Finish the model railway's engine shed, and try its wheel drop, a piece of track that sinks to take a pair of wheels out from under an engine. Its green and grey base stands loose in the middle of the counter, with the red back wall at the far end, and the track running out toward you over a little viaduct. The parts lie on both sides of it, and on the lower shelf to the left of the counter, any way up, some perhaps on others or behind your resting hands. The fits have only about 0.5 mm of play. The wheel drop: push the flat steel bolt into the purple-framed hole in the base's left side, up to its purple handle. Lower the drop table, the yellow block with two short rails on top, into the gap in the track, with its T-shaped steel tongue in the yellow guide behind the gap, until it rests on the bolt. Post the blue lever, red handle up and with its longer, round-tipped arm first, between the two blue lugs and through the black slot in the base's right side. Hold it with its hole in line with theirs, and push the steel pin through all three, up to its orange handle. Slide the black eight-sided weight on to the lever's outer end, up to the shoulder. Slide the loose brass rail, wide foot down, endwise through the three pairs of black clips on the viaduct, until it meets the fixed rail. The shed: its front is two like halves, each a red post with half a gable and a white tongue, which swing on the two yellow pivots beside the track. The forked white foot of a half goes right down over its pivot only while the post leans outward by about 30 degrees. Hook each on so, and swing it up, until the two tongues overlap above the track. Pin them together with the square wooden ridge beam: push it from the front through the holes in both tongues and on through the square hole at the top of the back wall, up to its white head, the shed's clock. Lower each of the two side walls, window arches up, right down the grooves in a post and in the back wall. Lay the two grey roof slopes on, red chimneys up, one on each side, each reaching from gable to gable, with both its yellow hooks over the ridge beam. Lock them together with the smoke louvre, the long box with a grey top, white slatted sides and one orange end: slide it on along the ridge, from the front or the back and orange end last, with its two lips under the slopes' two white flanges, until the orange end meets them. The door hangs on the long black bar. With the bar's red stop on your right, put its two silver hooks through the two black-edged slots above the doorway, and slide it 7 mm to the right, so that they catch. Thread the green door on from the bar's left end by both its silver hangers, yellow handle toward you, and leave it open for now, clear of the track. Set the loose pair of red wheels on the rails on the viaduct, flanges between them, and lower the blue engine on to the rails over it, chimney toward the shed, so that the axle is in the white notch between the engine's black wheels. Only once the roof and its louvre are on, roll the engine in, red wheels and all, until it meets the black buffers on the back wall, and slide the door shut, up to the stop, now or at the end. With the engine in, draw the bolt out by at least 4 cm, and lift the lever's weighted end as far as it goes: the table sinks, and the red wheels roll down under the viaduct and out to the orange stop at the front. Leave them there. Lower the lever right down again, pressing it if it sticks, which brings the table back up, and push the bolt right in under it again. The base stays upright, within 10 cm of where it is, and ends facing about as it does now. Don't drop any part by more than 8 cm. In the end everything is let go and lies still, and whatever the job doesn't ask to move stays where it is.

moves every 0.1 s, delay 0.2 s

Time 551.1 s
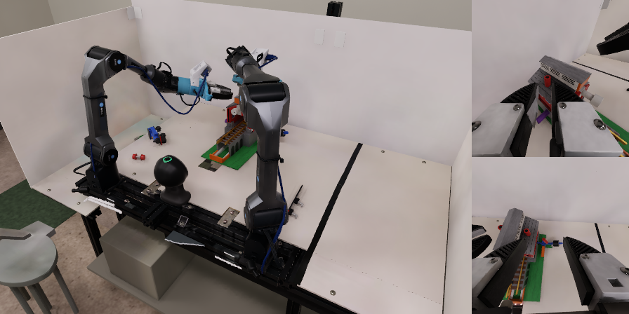C535 R527618515537567565590493456069 L496632543594527524524500403022

L504497499
L504497499
L503497499
L502498499
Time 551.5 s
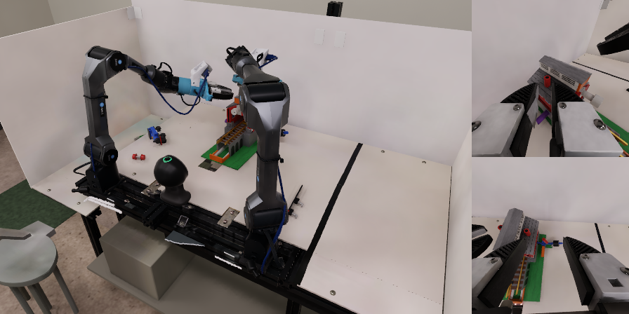C535 R527618515537567565590493456069 L496632543594526523524500403022

hold
hold
hold
hold
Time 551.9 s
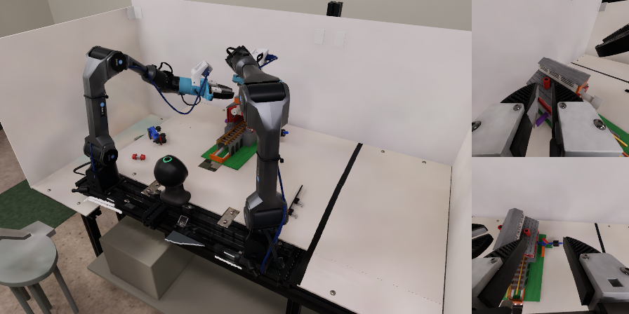C535 R527618515537567565590493456069 L497631543594525522523500403022

L505501501
L510502502
L512503503
L510503504
L507504505
L506504506
